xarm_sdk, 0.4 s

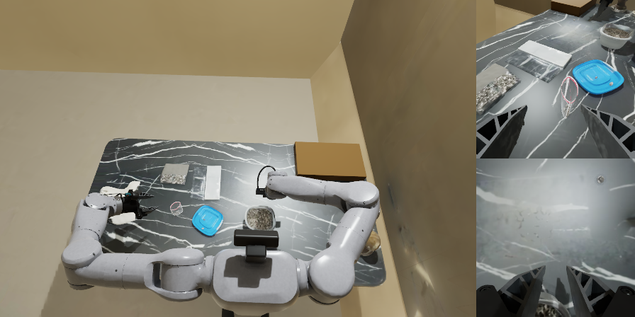R 429 -91 83, 26 0 -97, -2 -100 -1, 22. L 350 427 141, 40 -69 -60, -85 -52 3, 58. Camera -154 38 1305, 54 2 -84, 4 -100 0
right.set_servo_cartesian([429.0, -90.7, 82.6, -179.6, -15.1, -1.3])
right.set_gripper_position(224)
left.set_servo_cartesian([350.2, 426.6, 141.0, 177.1, -52.7, -56.1])
left.set_gripper_position(595)

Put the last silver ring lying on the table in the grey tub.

right.set_servo_cartesian([524.6, -145.5, 65.8, -179.7, -14.5, -12.4])
right.set_gripper_position(231)
left.set_servo_cartesian([370.3, 448.1, 182.9, 180.1, -48.0, -58.4])
left.set_gripper_position(600)
